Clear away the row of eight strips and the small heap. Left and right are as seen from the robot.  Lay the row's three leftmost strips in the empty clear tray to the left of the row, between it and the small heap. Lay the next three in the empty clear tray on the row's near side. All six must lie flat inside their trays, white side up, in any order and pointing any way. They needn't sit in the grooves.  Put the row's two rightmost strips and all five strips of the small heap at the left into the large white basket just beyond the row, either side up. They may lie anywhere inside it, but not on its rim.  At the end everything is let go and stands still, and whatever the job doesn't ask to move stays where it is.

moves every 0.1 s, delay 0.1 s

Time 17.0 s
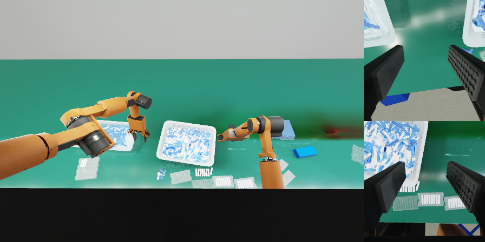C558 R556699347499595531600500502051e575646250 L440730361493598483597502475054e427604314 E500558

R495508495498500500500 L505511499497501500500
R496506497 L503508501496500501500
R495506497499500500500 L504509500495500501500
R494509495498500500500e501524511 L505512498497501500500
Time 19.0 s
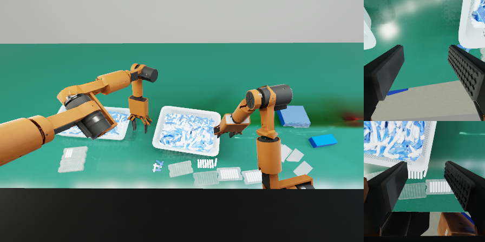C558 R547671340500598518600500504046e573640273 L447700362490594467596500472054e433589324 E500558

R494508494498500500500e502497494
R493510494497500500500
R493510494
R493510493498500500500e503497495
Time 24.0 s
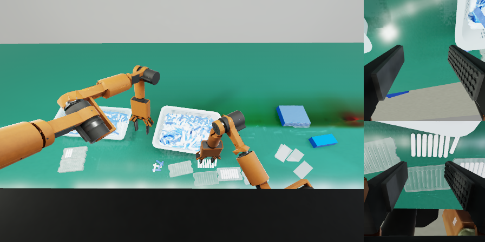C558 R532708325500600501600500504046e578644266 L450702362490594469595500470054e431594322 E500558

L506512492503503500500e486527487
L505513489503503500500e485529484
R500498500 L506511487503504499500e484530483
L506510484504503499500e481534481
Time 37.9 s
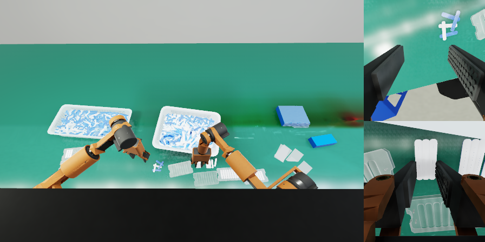C558 R525736329500600500600500500023e576642272 L452701325500600500596500471054e399642275 E500558

R500499500500500500495
R500500500500500500506
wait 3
R500490499499503500509
R499480499500505500500
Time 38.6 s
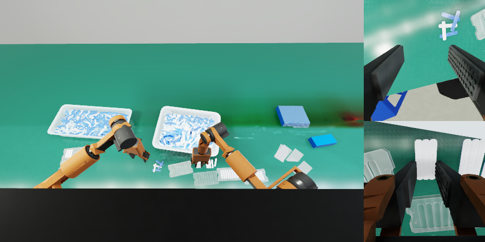C558 R525735328500600499600500499023e576642272 L452701325500600500596500471054e399642275 E500558

R494484499500509500500
R491492498500513500500
R489496497500513500500
R486498497500513500500
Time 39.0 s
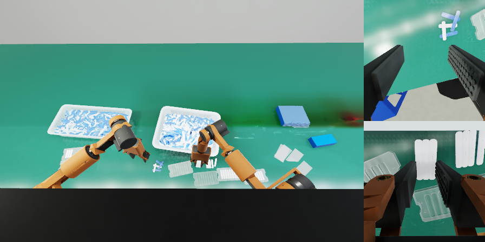C558 R523730328501600499599499483023e574642271 L452701325500600500596500471054e399642275 E500558

R489500498500509500500
R489500498500509500500
R487499497500513500500
R489499497500510501500e497498502
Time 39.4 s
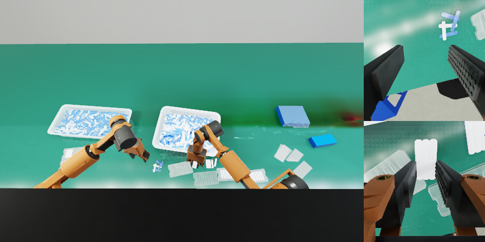C558 R519730327501600499594499466024e570641270 L452701325500600500596500471054e399642275 E500558

R489500498500510500500e498498503
R488500498500512500500
R490499498501509500500
R491500498501509500500
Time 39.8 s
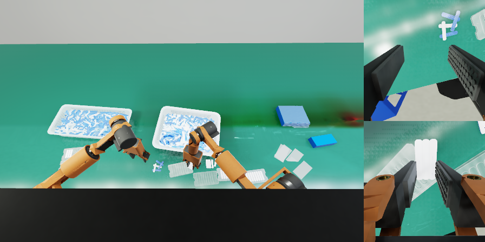C558 R514730326500600499587499450024e567640271 L452701325500600500596500471054e399642275 E500558

R490500498500510500500
R490500498500510500500
R493500498500506500500
R494500499500505500500e502498506
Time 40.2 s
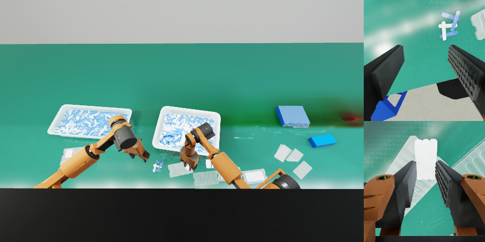C558 R510731325500600499579499438024e563639270 L452701325500600500596500471054e399642275 E500558

R493500499500507500500e501498506
R493499499500506500500
R493499499500506500500
R494500499500505501500
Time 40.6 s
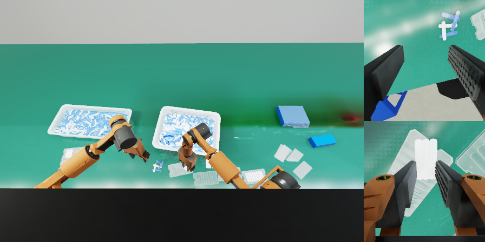C558 R507731324501600499571499430024e562638271 L452701325500600500596500471054e399642275 E500558

R495500499500505501500
R495500499500505500500
R495500499500504500500e501498506
R495499499500504500500e503499506
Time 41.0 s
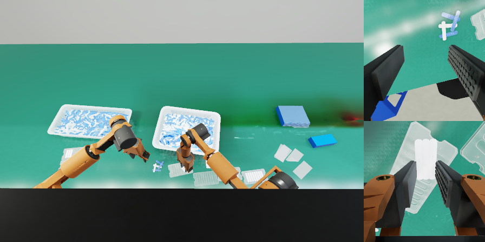C558 R505731323500600499567500425024e561638271 L452701325500600500596500471054e399642275 E500558

R495499500501505500500
R495500500501505500500
R496500499500503500500
R496499499500503500500
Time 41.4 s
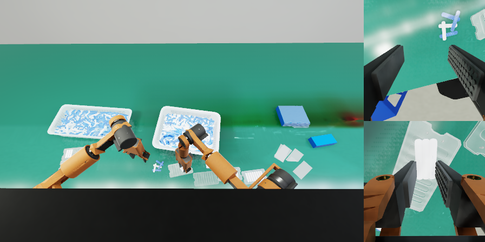C558 R504731323500600500561500421024e561637272 L452701325500600500596500471054e399642275 E500558

R496499500500504500500e501498505
R495500499500505500500e501498506
R495500500500505500500
R496499500
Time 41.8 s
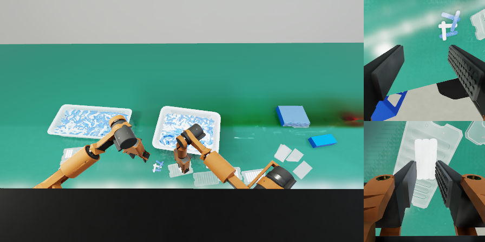C558 R502731322500600500555500417023e560636273 L452701325500600500596500471054e399642275 E500558

R498499500
hold
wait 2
R499502502
R498504502
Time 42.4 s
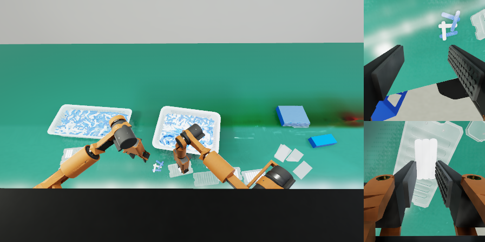C558 R501732323500600500554500416023e559636273 L452701325500600500596500471054e399642275 E500558

R498504501
R499504501
R500502501501500500514
R500500500501500500509
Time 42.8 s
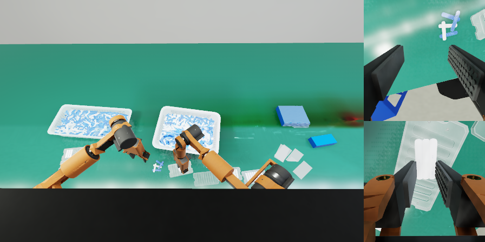C558 R501733323500600500554500416025e559635274 L452701325500600500596500471054e399642275 E500558

R500499500500500500507e505500506
Re505499507
R500494501
R500489500
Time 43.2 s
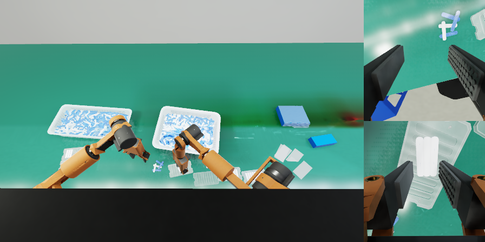C558 R500733323500600501554501416033e560635275 L452701325500600500596500471054e399642275 E500558

R500490500500495500500
R501491500500490500500
R507494501500491500500
R512498502500492500500
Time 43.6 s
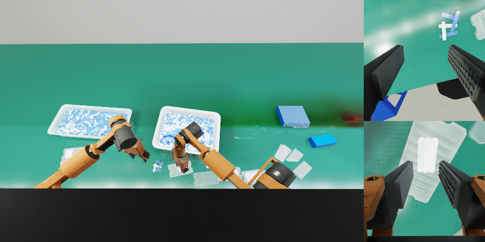C558 R501728324499600501563501422033e562636276 L452701325500600500596500471054e399642275 E500558

R514499502500492500500e519503509
R513499501500492500500e519502510
R515500502500492499505
R515500502499493500505
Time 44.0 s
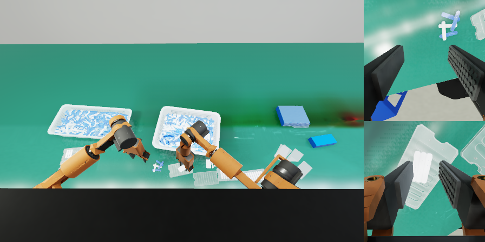C558 R506728324500600501571501430033e568638277 L452701325500600500596500471054e399642275 E500558

R514500502499493500500
R514501501500493500500
R512501501500494500500
R512501501500494500500
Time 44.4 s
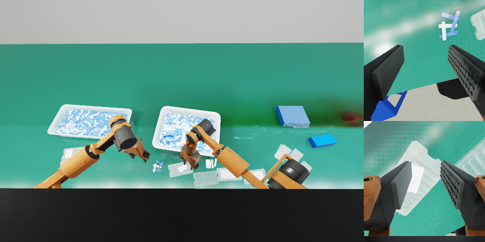C558 R512728326499600501578501438036e574639278 L452701325500600500596500471054e399642275 E500558

R513500501500493500500
R515500500499493499500
R514500501499492500500
R512501501500493500500
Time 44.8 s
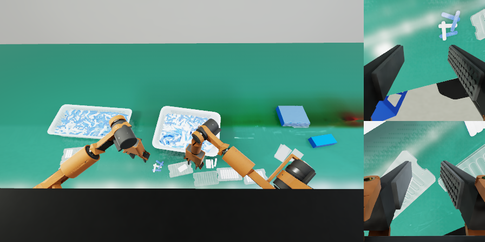C558 R518728327499600500585501448036e579640279 L452701325500600500596500471054e399642275 E500558

R512501500500494500500
R513500500499493500500
R515501501499493499500
R514501501500493500500
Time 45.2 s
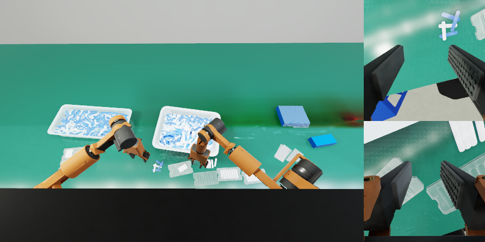C558 R523729328500600500590501456036e584640279 L452701325500600500596500471054e399642275 E500558

R512500501500494500500
R512500501499494500500
R513501500499493500500
R514501500500493500500
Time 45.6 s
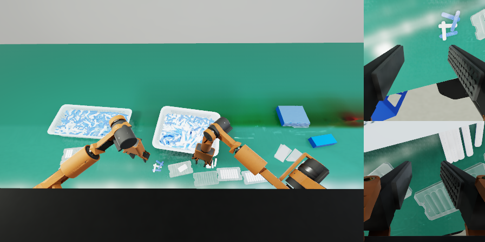C558 R529729329499600500594501466036e589641280 L452701325500600500596500471054e399642275 E500558

R513500500500493500500
R512500500499494500500
R507500499499497500500
R506501499500497500500
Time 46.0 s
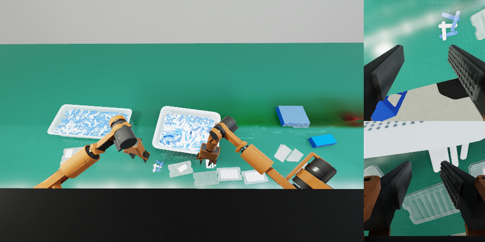C558 R533729330499600501596501473036e594641281 L452701325500600500596500471054e399642275 E500558

R508501499500495500500
R509500499499495499500
R507500499499496500500
R506500499500496500500
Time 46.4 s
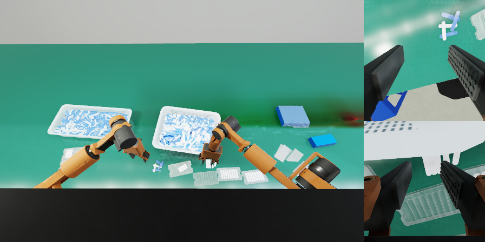C558 R537729330500600501598501480036e597640281 L452701325500600500596500471054e399642275 E500558

R507501499499497500500
R506501499499497500500
R505500499
R504500498499498500500
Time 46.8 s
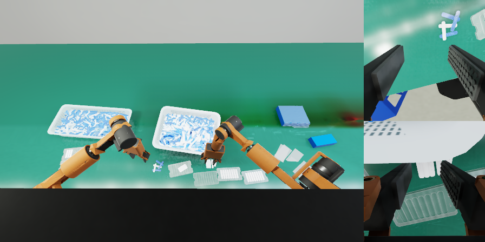C558 R539729331500600501599500484036e599640281 L452701325500600500596500471054e399642275 E500558

R504500498499497500500
R503500498
R502502498500497500505
R502504498500495500505
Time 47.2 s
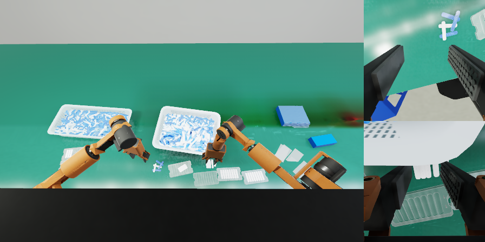C558 R541729331500600501599500487037e600640281 L452701325500600500596500471054e399642275 E500558

R503504498499495500500
R502504498499495500500
R502504498499495500500
R502504498499495500500
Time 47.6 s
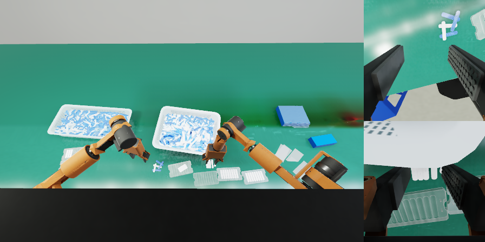C558 R541730331499600501600501495040e601640282 L452701325500600500596500471054e399642275 E500558

R502504498500495500500
R502503498
R501501498
R500500497e497501498
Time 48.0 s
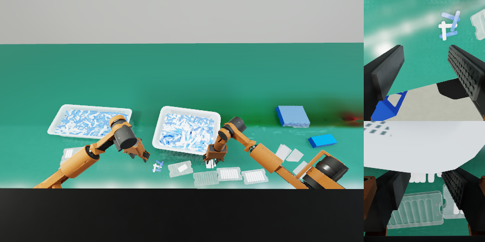C558 R542732332500600501600500500040e602640282 L452701325500600500596500471054e399642275 E500558

R500500497e497501498
R500501497
hold
hold
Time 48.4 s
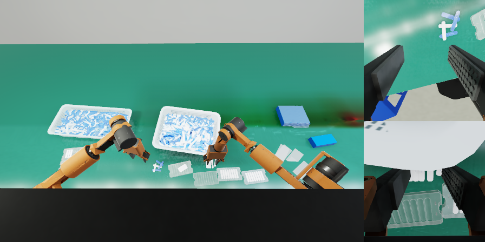C558 R543732331500600501600500500040e602640281 L452701325500600500596500471054e399642275 E500558

hold
R500501498499500500481
R499502497499500499481
R500503498500500499473
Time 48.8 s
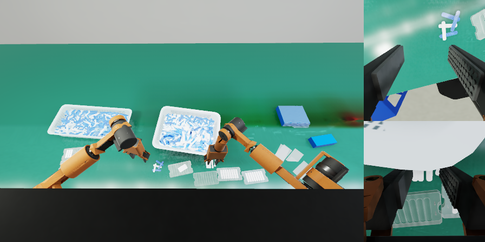C558 R543732331500600500600500500026e602640281 L452701325500600500596500471054e399642275 E500558

R500503498500500500487
R500503499500500500495
R500502500500500500506
R500502500500500500506
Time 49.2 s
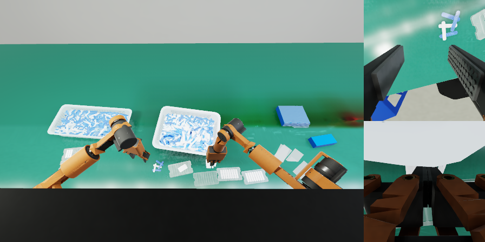C558 R543733330500600500600500500000e601640281 L452701325500600500596500471054e399642275 E500558

R500503500500500500505
R500503500500500500505
R500503500500500500505
R500503500500499500505
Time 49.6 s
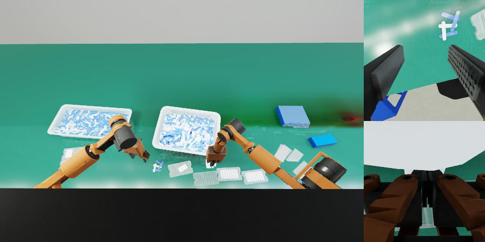C558 R543735330500600500600500500001e601640281 L452701325500600500596500471054e399642275 E500558

R500502499500499500505
R500500500500500500505
R500500500500500500505
R500499500500500500505
R500499500500500500505
R500501500500500500505
R500501500500500500505
R500500499500500500514
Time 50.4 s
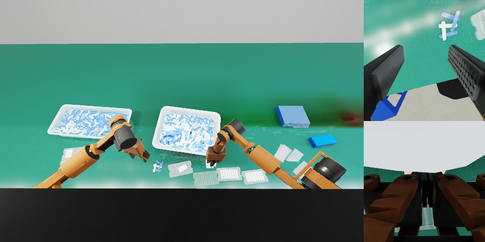C558 R543735330500600500600500500001e600640281 L452701325500600500596500471054e399642275 E500558

R499500500500500500514
R499501500500500500521
R499501500500500500514
R500495500500500500509
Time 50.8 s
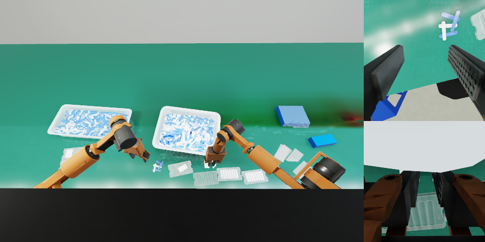C558 R542735330500600500600500500019e600640281 L452701325500600500596500471054e399642275 E500558

R500489500
R498493500500500500509
R496499499500500500509
R495500498500500500506
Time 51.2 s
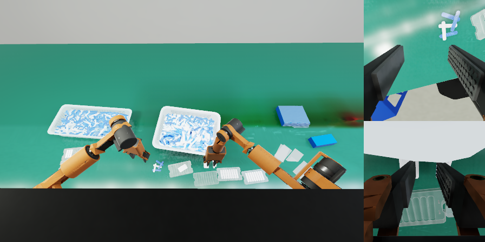C558 R541733330500600500600500501031e600640281 L452701325500600500596500471054e399642275 E500558

R495499499
R496500499
R496500499
R496500499
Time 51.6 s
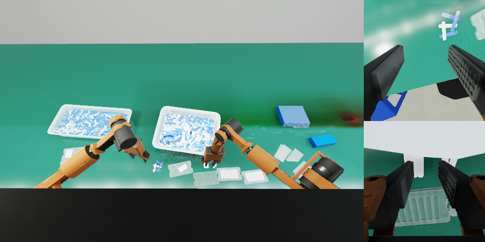C558 R539733329500600500600500500031e599641281 L452701325500600500596500471054e399642275 E500558

R497500499
R497500499500500500509e494502496
R496499499500500500509e494502496
R495500498500500500506
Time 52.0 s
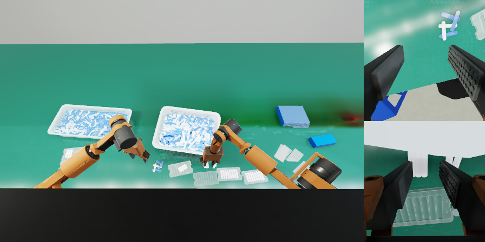C558 R538733329500600500600500501036e597641280 L452701325500600500596500471054e399642275 E500558

R496500499
R496500499
R497500499
hold
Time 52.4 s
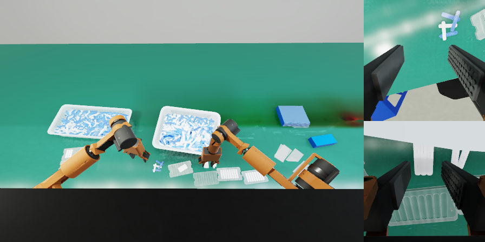C558 R536733328500600500600500501039e596641280 L452701325500600500596500471054e399642275 E500558

hold
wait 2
R499501501
R499503501
R499504500
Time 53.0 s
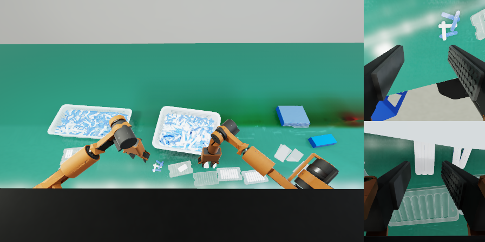C558 R536734328500600500600500500039e595641280 L452701325500600500596500471054e399642275 E500558

R499504500
R499503500
R499502500
R499502500
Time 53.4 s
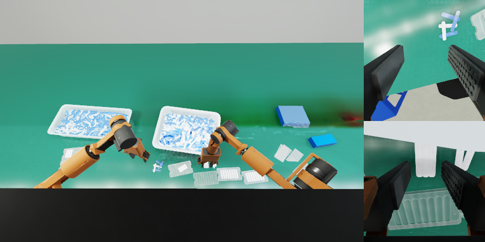C558 R536735328500600500600500500039e595641280 L452701325500600500596500471054e399642275 E500558

R500502500
R500502500
R500503501
R500503500
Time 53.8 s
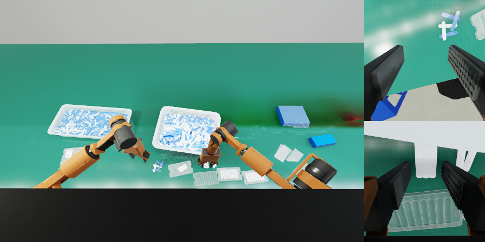C558 R536736329500600500600500500039e594641280 L452701325500600500596500471054e399642275 E500558

R499502500
R500500500
hold
hold
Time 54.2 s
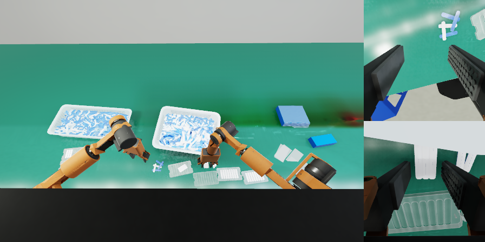C558 R536736329500600500600500501039e594641280 L452701325500600500596500471054e399642275 E500558

R500499500
R500498500
hold
R500499500500500500495
R500498500500500500495
R500498500500500500492
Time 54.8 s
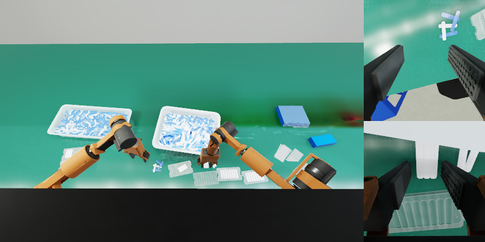C558 R535736328500600500600500501036e594641280 L452701325500600500596500471054e399642275 E500558

R500499500500500500492
R500500500500500500492
R500500500500500500492
R500499500500500500492
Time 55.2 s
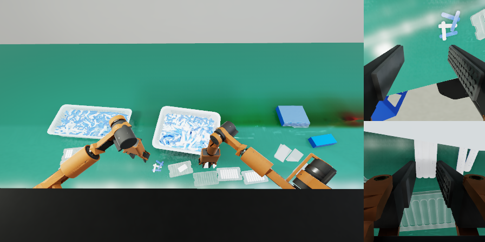C558 R535736328500600500600500501024e594641280 L452701325500600500596500471054e399642275 E500558

R500499500500500500492
R500500500500500500492
R500500500500500500495
R500500500500500500495
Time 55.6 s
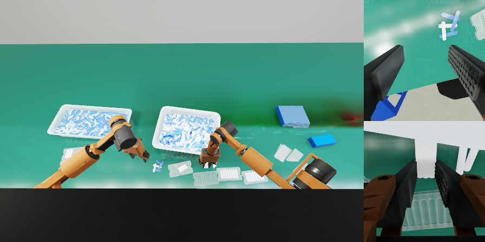C558 R535736328500600500600500501022e594641280 L452701325500600500596500471054e399642275 E500558

R500500500500500500506
hold
hold
hold
